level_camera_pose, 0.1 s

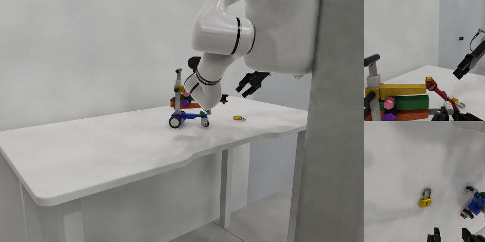R 235 207 1237, -69 72 6, -60 -53 -60, 43. L 116 208 1079, 22 26 94, 97 0 -23, 13. Camera 318, 0 26 97, 100 0 0
R559552559431572506440447440043 L529552520522526594597500477013

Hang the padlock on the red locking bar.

R564555562438578510436457436043 L528553520519525595597512477000
